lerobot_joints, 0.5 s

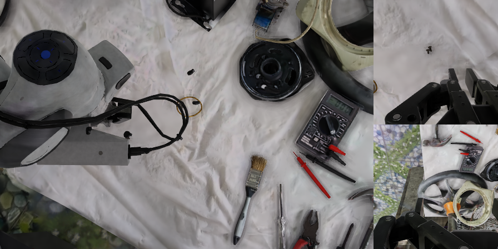R joints -2 -62 -8 -161 -4 126 -8, 345 -333 386, 44 0 -90, -1 100 0, 88. L joints -33 -2 16 -164 2 163 -46, 337 175 54, 0 -1 -100, -44 90 -1, 18. Camera 250 -46 886, 18 9 -98, 46 -89 0
{"right_j1.pos": -2.5, "right_j2.pos": -62.1, "right_j3.pos": -8.1, "right_j4.pos": -161.2, "right_j5.pos": -4.0, "right_j6.pos": 125.6, "right_j7.pos": -7.5, "right_grip.pos": 100, "left_j1.pos": -33.3, "left_j2.pos": -1.5, "left_j3.pos": 16.2, "left_j4.pos": -164.5, "left_j5.pos": 1.6, "left_j6.pos": 163.3, "left_j7.pos": -45.9, "left_grip.pos": 21}

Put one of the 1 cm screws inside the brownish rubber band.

{"right_j1.pos": -2.5, "right_j2.pos": -62.1, "right_j3.pos": -8.1, "right_j4.pos": -161.2, "right_j5.pos": -4.0, "right_j6.pos": 125.6, "right_j7.pos": -7.5, "right_grip.pos": 100, "left_j1.pos": -36.1, "left_j2.pos": 1.2, "left_j3.pos": 13.1, "left_j4.pos": -161.9, "left_j5.pos": -0.4, "left_j6.pos": 162.8, "left_j7.pos": -56.8, "left_grip.pos": 20}
